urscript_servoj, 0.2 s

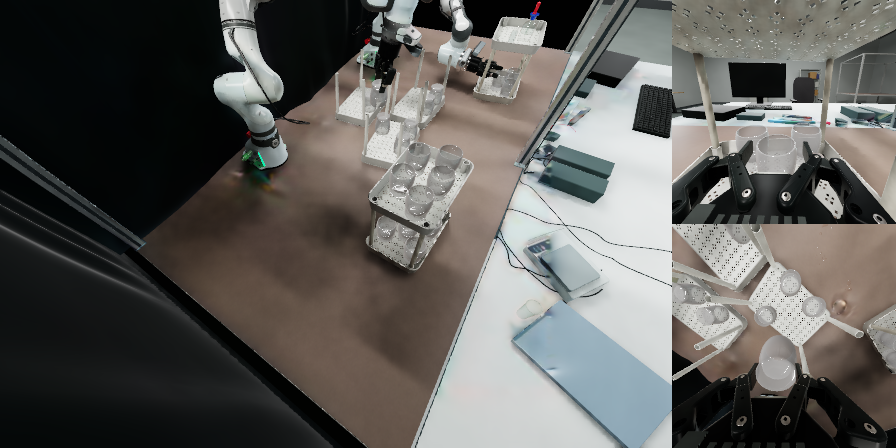R joints -59 -31 85 -112 28 95 -32, 382 -215 303, -17 -11 -98, 74 -67 -6, 60. L joints 72 80 -60 -121 -154 129 -125, 711 542 88, 99 -2 -10, -2 -100 0, 81. Camera 854 -1148 861, -37 44 -82, 83 56 -7
servoj([-1.0266, -0.5417, 1.4816, -1.9596, 0.4931, 1.6554, -0.5637]) # right
rq_move(82) # right
servoj([1.2492, 1.3991, -1.0466, -2.1146, -2.6874, 2.2567, -2.1744]) # left
rq_move(20) # left

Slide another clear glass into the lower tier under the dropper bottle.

servoj([-1.2373, -0.4669, 1.6457, -1.7209, 0.5517, 1.4547, -0.5176]) # right
rq_move(198) # right
servoj([1.3881, 1.3560, -1.0387, -2.3114, -2.6583, 2.1978, -2.1478]) # left
